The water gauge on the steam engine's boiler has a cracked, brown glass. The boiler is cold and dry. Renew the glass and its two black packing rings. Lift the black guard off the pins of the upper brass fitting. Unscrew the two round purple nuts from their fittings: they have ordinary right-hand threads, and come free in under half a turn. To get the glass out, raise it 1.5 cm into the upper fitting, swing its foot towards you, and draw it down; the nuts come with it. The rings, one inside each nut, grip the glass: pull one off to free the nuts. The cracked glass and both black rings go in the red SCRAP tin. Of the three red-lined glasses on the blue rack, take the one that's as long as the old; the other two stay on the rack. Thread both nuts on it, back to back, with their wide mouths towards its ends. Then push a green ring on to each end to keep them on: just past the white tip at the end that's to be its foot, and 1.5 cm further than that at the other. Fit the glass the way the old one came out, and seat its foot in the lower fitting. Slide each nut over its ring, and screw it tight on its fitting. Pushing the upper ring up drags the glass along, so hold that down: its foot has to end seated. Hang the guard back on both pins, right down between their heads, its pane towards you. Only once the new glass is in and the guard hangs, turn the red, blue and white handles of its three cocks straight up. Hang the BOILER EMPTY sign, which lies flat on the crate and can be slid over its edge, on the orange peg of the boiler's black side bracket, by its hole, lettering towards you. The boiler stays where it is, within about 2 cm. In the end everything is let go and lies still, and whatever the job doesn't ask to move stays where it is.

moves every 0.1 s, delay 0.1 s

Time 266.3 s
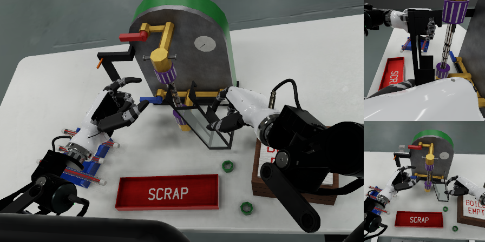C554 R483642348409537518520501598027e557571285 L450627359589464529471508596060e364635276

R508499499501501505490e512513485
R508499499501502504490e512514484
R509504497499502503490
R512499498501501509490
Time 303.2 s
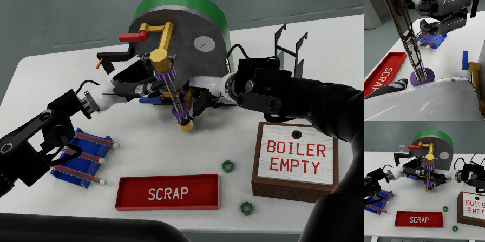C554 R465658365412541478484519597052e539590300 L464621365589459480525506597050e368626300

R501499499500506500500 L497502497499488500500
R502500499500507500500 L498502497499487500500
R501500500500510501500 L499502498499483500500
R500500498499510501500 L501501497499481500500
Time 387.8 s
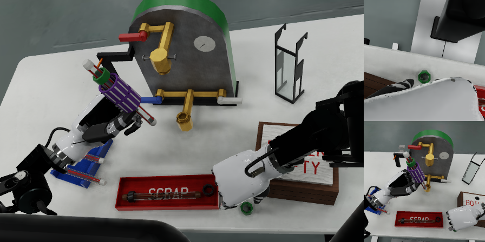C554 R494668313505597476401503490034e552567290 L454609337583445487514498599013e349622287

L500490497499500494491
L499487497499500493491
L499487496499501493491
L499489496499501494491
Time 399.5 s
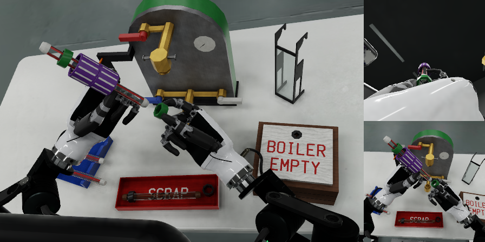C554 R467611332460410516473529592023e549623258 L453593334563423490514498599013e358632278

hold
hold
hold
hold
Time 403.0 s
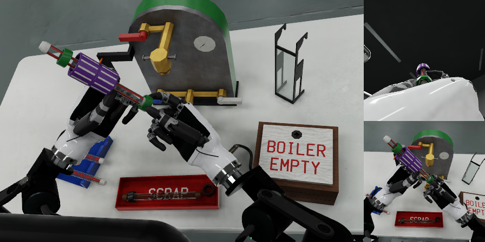C554 R462605334459411519475531592023e545627254 L453593334563423490514498599013e358632278

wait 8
R501501500
R502503500
R502503500
R502503502
R502502504
R501501504
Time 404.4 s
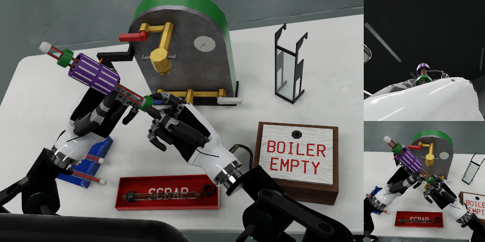C554 R462605334459411519475531592023e545627254 L453593334564423490514499599013e358632278

R500499503
R499498503
R499497502
R499497501
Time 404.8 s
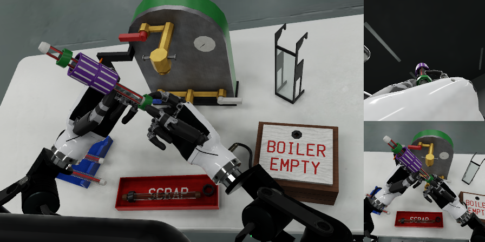C554 R462605334458411520475532592023e545627255 L452593334563423490513498599013e358632278

R499496501
R498495501 L502501499
R498494501 L502501499
R498495501 L502501499
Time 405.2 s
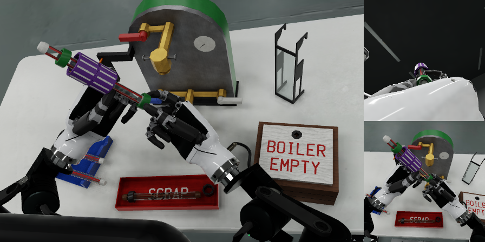C554 R461604335458411520476532591023e545627255 L452593334563423490513498599013e358632278

R498495501 L502501499
R498495501 L502502499
R498495501 L502502498
R498495501 L502501498
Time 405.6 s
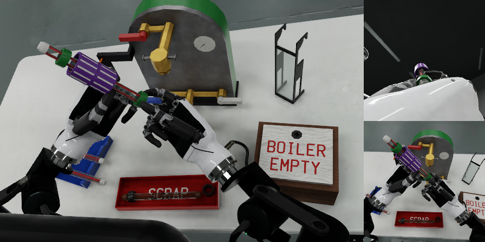C554 R460603335458411520475532592023e544628256 L452593334563423490513498599013e358632278

R498495501 L502501498
R498495500 L502502498
R500500500 L502502498
L503502498
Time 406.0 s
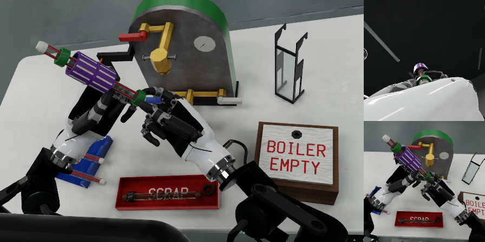C554 R460603335458411520476532591023e544628256 L452593334563423490513498599013e358632278

L503503498
L502502498
L502502498
L502502498
L502502498
L502502498
L502502498
L502502498
L502502498
L502502498
L502502498
R499496500 L502502498
R498494499 L502502498
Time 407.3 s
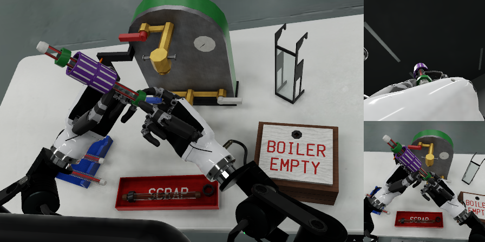C554 R460603335458411520476532592023e544628256 L452593334563423490513498599014e358632278

R499494499 L503502498
R499496499 L503503498
R500496499 L503504498
R500496499 L503504498
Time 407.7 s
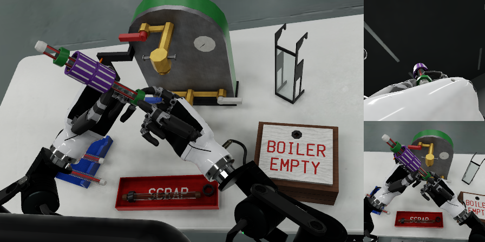C554 R460602335458411521476533591023e544628256 L452592334563423490513498599014e358632278

R500496499 L503504498
R500496499 L503504498
R500496499 L503504498
R500497499 L503504499
R500496499 L503504499
R500495498 L503504498
R500495496 L503504498
R500494496 L503504499
R500495497 L503505499
R500496497 L503505500
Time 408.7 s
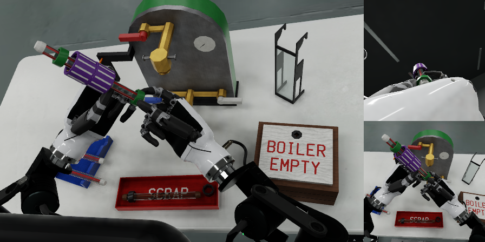C554 R460602334458412521476533591023e544628255 L452592334562422489513497599014e358632278

R499496497 L503505500
R499496498 L503505500
R499495498 L503505500
R499495498 L503505500
R499496498 L503505500
R499496498 L503505500
R500495497501499500514 L503505500
R500495497 L503505500
R499495497501500501496 L503505500
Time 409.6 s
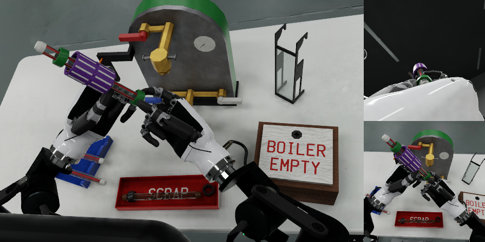C554 R460601334458412520476533591025e544627255 L453593333563423489515498599014e358632278

R500498498501500501490 L500502502
R499498498 L499501502
R499499498 L499501502
R499499498 L499501502
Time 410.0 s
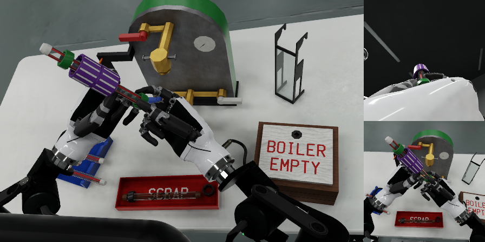C554 R460601334458411520476532592022e544627255 L453593333563423489515498599014e358632278

R499499498 L499501502
R499499498 L499501502
R499499498 L499501502
R499499498 L499500502
R499499498 L499500502
R499499498 L499501502
R499499498 L499501502
R499499500500500500510
R498500501500500500510
R500501500
R502502499
R502503499
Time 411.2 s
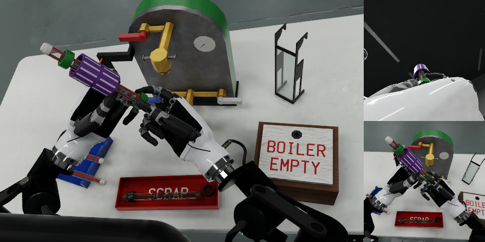C554 R460601334459411520476532592023e544628255 L453593334563423490514498599014e358632278

R503504500
R503505500
R503505499
R502504499
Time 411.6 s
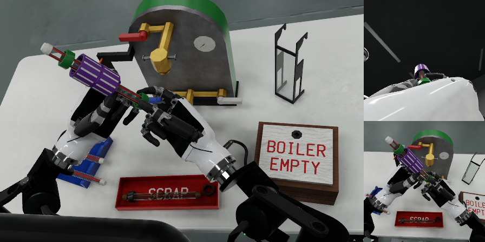C554 R461602334459411520476532592024e544627255 L453594334564423490514499599014e358632278

R503504500
R503505500
R503506500
R503506500
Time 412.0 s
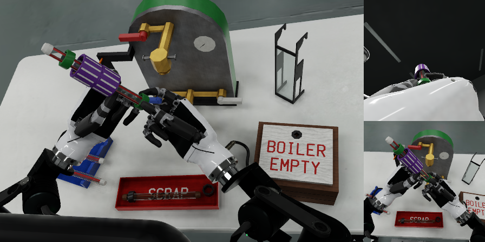C554 R461603334459411520476532592024e545627255 L453594334564424490514499599014e358632278

R503505499 L499498500
R503505499
R503505500
R502504500
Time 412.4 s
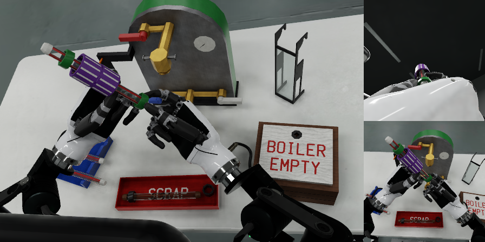C554 R462604334459411520476532592024e545627254 L453593334563423490514499599014e358632278

R501503499
R501502500 L501500498
L501500498
L501501499
hold
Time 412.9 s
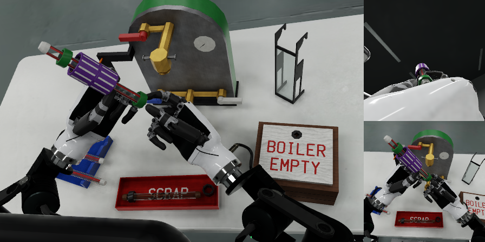C554 R463604334459411520476532592024e545627254 L453593334563423490514498599014e358632278

hold
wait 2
R498499500
R496498499
R495496499
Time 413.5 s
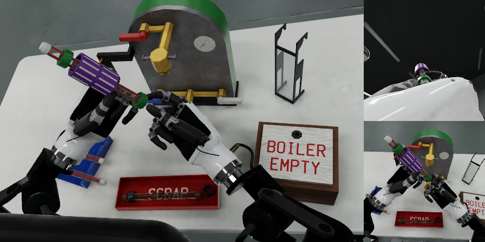C554 R462605334458411520476532592024e545627254 L453593334563423490514498599014e358632278

R494496499
R496497499
R497497499
R498498499501499500483
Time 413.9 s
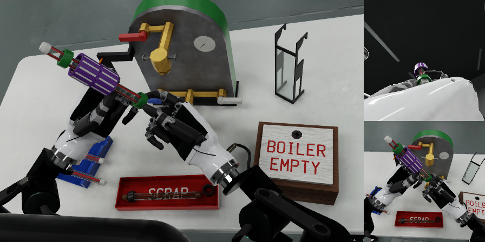C554 R461604334458411521477532592024e545627254 L453593334563423490514498599014e358632278

R498498499501499500483
R498498499500499500491
R498498499500500500491
R499499499500500500491
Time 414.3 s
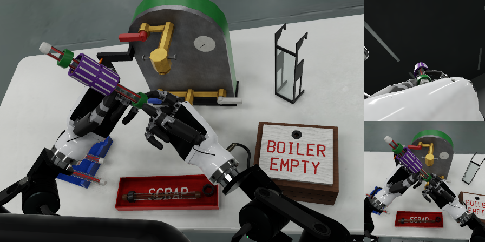C554 R461604334458412520476532592023e545627255 L453593334563423490514498599014e358632278

R499499499497496501490
R499498498494492501490
R498497498493489501490
R497496498493488501490
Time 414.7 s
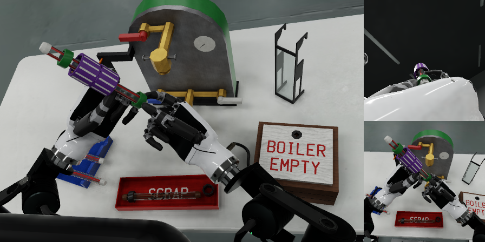C554 R461604334458412524467539586023e547625256 L453593334563423490514498599014e358632278

R496495499493489500490
R495494499494490500490
R497496499497494500490
R498498499
